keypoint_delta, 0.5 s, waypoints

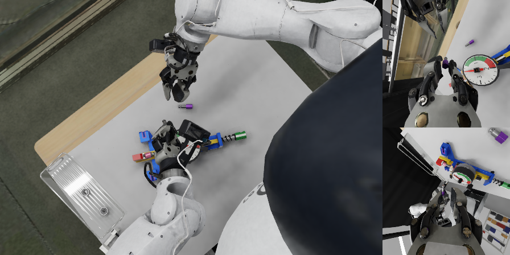R -51 894 248, -31 68 -66, 87 49 10, 20. L -62 896 161, -14 52 84, 73 63 -27, 14. Camera 1082, 0 98 18, 100 0 0

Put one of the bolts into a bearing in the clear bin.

R495513483521537524521539555 L404463439518550446539575449
